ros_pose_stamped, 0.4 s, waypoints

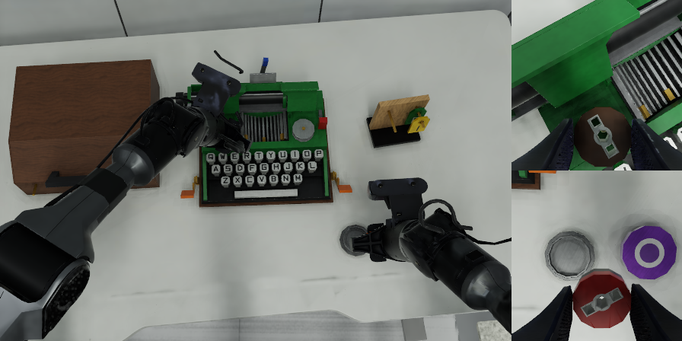R 231 -240 89, 26 0 -97, 1 -100 0, 38. L 442 13 95, 41 -25 -88, -52 -85 0, 38. Camera 23 -17 946, 37 -2 -93, -7 -100 0
right_pose: {position: {x: 0.2313, y: -0.2396, z: 0.0890}, orientation: {x: 0.991, y: 0.007, z: 0.132, w: 0.001}}
right_gripper: {position: 0.0379}
left_pose: {position: {x: 0.4422, y: 0.0131, z: 0.0953}, orientation: {x: 0.932, y: -0.263, z: 0.240, w: 0.066}}
left_gripper: {position: 0.0375}

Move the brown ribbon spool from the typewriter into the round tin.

right_pose: {position: {x: 0.1874, y: -0.3163, z: 0.1653}, orientation: {x: 0.969, y: -0.126, z: 0.211, w: 0.029}}
right_gripper: {position: 0.0271}
left_pose: {position: {x: 0.4127, y: -0.0115, z: 0.1008}, orientation: {x: 0.927, y: -0.265, z: 0.254, w: 0.072}}
left_gripper: {position: 0.0274}
